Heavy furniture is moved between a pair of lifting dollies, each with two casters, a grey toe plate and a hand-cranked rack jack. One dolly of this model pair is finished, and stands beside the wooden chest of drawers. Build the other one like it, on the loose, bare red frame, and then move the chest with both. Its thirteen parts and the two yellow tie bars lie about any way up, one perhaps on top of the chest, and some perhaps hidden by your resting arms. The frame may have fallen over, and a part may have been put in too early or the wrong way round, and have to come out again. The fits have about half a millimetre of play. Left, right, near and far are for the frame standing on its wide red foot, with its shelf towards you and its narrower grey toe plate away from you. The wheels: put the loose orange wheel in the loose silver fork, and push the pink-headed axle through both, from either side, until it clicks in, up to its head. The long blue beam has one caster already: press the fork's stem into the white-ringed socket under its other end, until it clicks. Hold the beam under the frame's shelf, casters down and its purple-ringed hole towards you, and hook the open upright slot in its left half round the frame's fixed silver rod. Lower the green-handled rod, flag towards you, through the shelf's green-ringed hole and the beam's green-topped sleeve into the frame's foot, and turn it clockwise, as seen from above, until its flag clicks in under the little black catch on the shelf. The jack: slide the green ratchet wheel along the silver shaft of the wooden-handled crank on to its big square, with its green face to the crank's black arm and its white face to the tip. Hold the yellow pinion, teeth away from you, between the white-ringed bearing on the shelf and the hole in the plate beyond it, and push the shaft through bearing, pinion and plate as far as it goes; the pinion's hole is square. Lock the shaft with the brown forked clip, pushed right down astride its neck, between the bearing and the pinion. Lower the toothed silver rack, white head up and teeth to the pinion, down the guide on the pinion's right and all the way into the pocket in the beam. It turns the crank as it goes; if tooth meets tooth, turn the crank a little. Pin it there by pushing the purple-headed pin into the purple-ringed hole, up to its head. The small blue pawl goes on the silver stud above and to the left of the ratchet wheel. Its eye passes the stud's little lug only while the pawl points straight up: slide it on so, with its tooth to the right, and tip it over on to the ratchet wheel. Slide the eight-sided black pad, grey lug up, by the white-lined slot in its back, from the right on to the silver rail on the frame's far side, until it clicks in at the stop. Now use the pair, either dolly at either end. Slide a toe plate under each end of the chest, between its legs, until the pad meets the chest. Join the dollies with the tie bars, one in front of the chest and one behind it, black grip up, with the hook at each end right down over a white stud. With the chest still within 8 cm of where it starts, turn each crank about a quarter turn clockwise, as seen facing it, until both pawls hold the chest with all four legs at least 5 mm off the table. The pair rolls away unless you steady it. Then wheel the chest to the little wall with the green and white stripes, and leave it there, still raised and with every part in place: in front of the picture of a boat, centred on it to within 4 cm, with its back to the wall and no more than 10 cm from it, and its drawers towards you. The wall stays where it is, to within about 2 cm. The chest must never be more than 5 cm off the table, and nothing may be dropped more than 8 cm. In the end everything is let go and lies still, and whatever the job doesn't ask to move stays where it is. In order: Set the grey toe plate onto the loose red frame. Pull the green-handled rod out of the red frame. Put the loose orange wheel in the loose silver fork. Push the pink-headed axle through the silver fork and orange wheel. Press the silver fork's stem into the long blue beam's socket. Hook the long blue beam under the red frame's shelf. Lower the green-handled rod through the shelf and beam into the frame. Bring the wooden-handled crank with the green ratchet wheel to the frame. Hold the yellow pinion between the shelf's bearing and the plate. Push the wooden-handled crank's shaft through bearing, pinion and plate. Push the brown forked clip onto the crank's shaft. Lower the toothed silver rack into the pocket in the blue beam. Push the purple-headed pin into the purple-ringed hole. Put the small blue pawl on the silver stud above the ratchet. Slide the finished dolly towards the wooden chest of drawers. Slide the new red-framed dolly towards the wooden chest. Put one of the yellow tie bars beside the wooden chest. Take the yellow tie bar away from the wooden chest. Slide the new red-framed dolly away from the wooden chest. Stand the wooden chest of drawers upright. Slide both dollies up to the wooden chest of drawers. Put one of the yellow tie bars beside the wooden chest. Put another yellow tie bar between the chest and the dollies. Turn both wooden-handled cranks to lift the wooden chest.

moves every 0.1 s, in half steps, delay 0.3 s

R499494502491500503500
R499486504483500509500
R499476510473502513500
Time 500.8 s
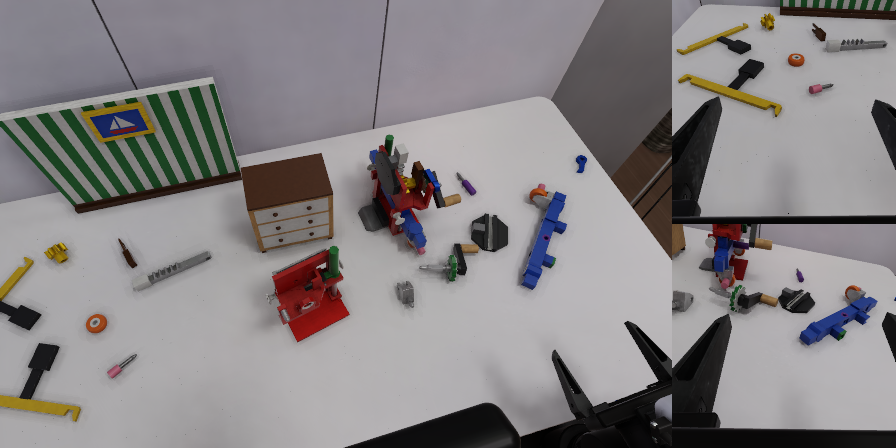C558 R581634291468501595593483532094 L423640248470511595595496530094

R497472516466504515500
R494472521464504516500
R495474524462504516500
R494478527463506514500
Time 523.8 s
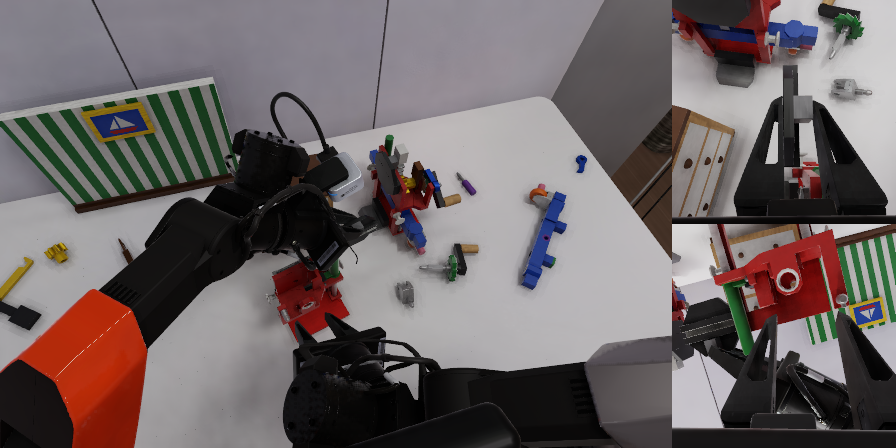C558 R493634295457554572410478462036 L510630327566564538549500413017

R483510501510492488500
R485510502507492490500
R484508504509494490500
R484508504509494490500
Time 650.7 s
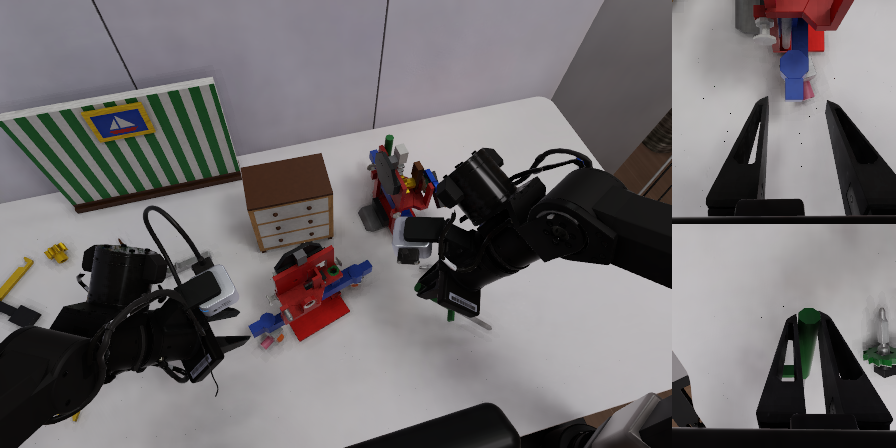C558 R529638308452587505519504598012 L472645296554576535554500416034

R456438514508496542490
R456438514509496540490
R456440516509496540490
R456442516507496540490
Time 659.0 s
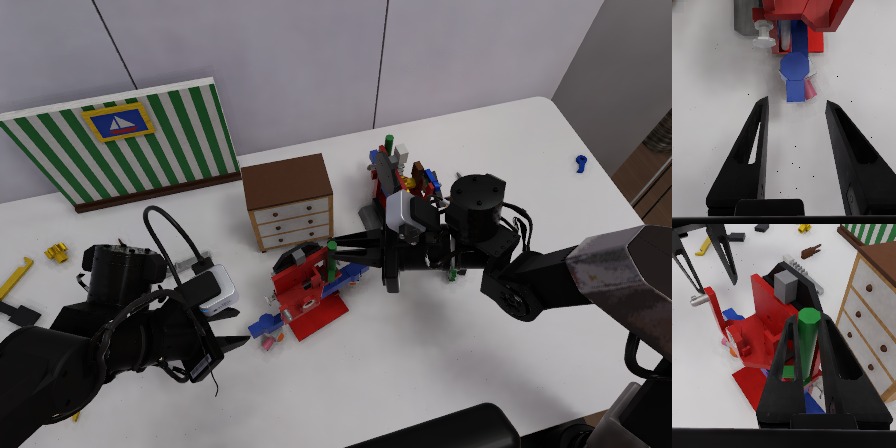C558 R499630317402517506506499600012 L472645296554576535554500416034

R499512502
R499512502
R499512502
R499512502
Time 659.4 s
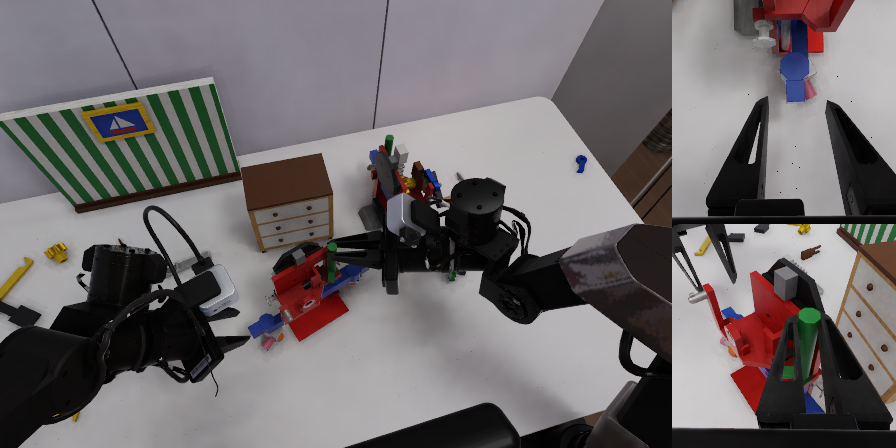C558 R499630317401515507506498600012 L472645296554576535554500416034

R501512502
R502512501
R500500500500500500490
hold
hold
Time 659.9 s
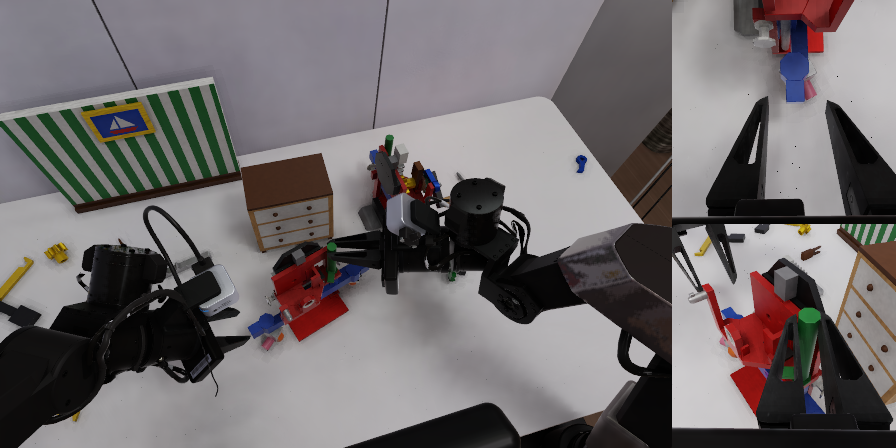C558 R499630317401515506506498600012 L472645296554576535554500416034

hold
R500500500500508500490
R499500498500516500490
R501500498502526501490
R501498498502532501490
R501498496502532501490
R501498496502532501490
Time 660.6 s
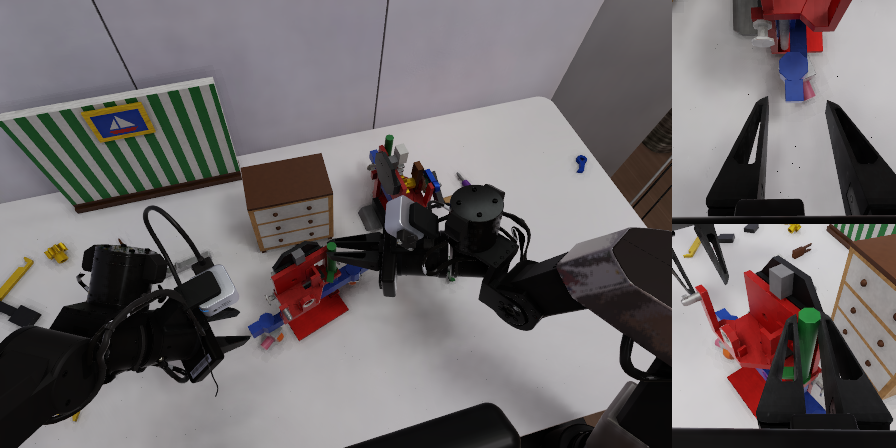C558 R499631318403515517517499599012 L472645296554576535554500416034

R502496494502532501490
R502496494500532500490
R501500496500532500490
R501502496501532498490
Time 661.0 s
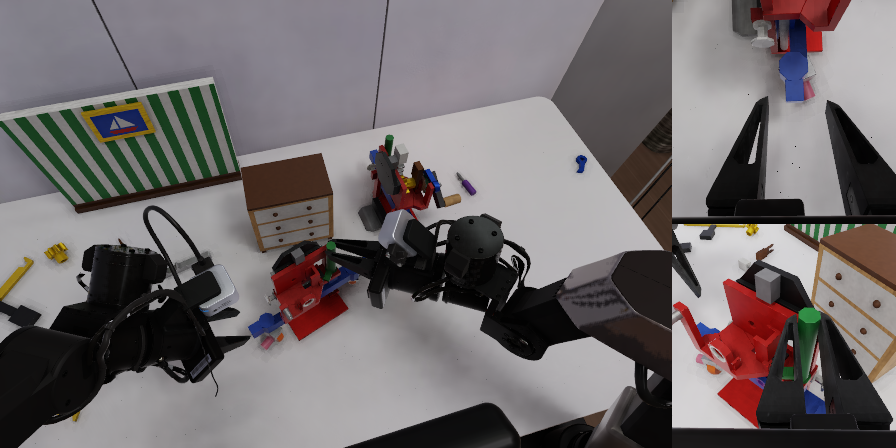C558 R499631318409515540540498592012 L472645296554576535554500416034

R499500496501532498490
R499500496500530500490
R499500496500530500490
R497500497500532500490
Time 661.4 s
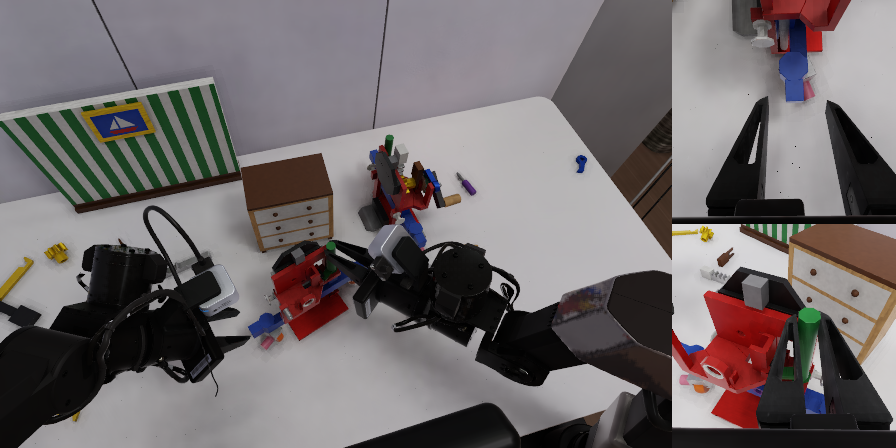C558 R500631319421515560560498580012 L472645296554576535554500416034

R497500497501532498490
R495500496501532498490
R495496496500528500490
R495494496502524501490
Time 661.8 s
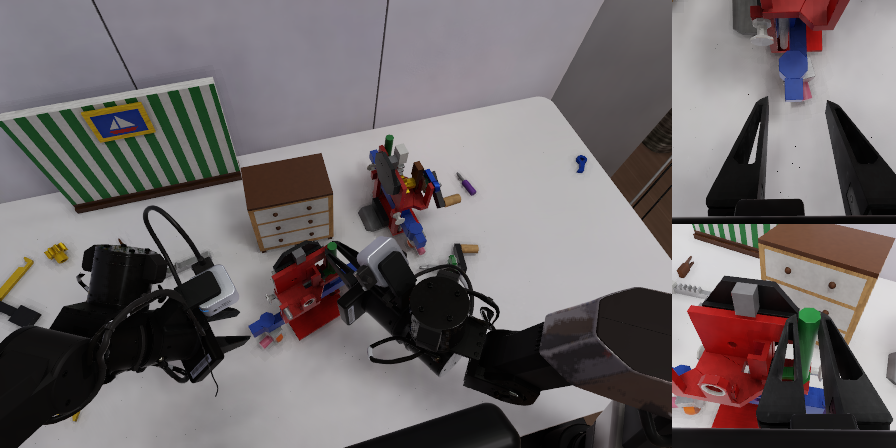C558 R500631319438515577577498563012 L472645296554576535554500416034

R495494496502512501490
R495496496
R497496497
R497496497
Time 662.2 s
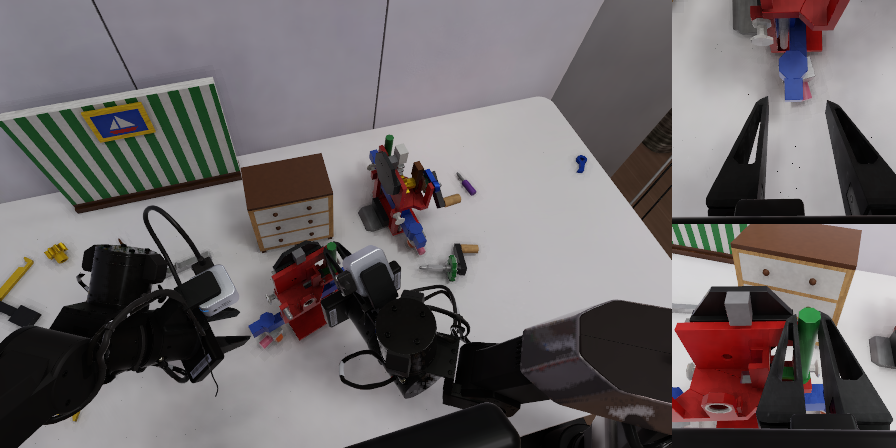C558 R500631319452515586587497549012 L472645296554576535554500416034

R497496497
R497496495
R497496497
R497496497
R499496498
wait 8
R500498500500500500514
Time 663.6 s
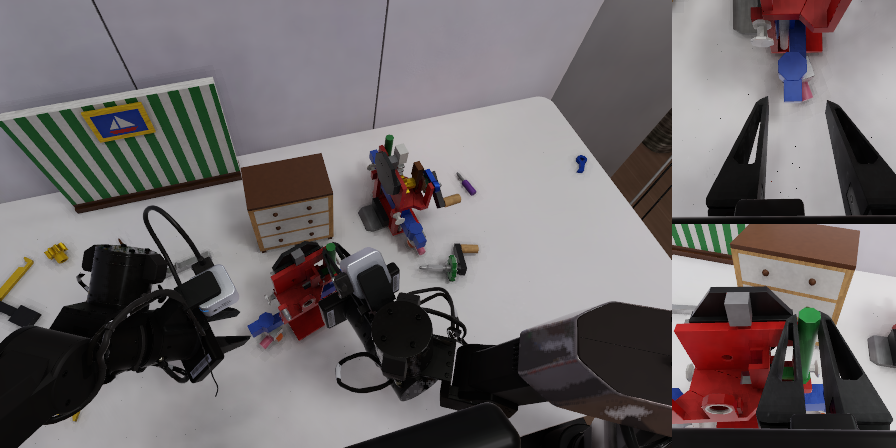C558 R500630318452515586587497549012 L472645296554576535554500416034

R500500500500500500514
R500500500499500502511
R501498502
R503498503
R503498503
R503500503
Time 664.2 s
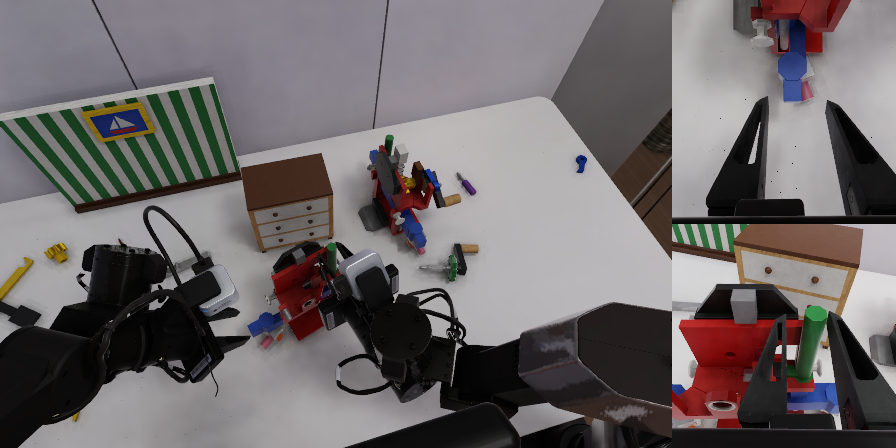C558 R500631318451515586587496550024 L472645296554576535554500416034

R510496486 L483504508498490499508
R519494470 L467508513498480501508
R532492468500490492500 L446510521496468501505
R540488476503480484500 L436512525493462502500
R544490492506476479500 L431516528493460502500
R542492506507476475500 L432518526493460502500
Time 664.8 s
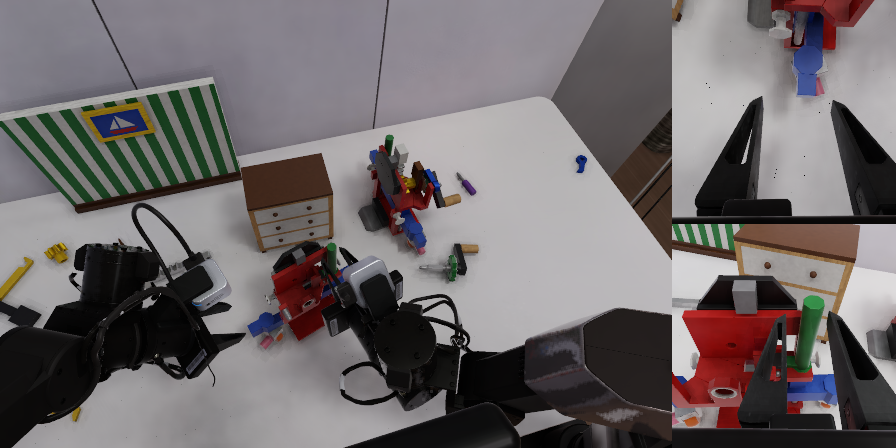C558 R502631314449516585585494552024 L467646299550577539563498422042

R536500511508478473500 L432516526493460502500
R535502510508478473500 L432514526494460500500
R531506507509480471500 L431514528494460500500
R529506509510482472500 L431514528493460502500
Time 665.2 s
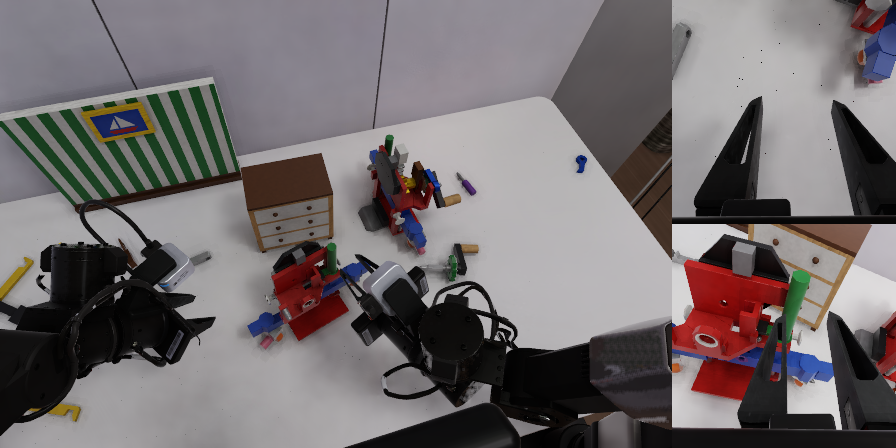C558 R508631313438523575571477566024 L453648304537579548582496443042

R525508507510480472500 L432516526493462502500
R525510507509480471500 L431514528493460502500
R524512509509482469500 L431514528493460502500
R522508511511482470500 L431512528493460502500
